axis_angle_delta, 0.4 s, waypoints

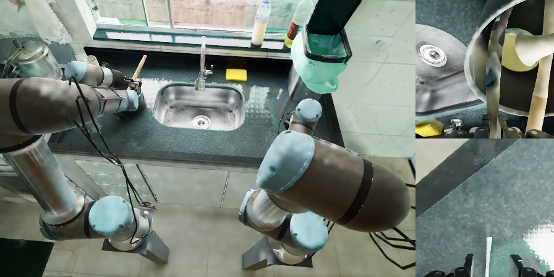R 419 -357 85, 29 -22 -93, 61 79 0, 45. L 604 368 144, 55 -44 -71, 52 85 -12, 12. Camera -167 6 968, 52 2 -85, 7 -100 2

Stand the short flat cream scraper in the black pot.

right position: 0.0 0.0 0.0; gripper: 4.5
left position: 0.0 -0.1 -0.2; rotation: -0.50 0.84 -0.21 0.2; gripper: 0.0
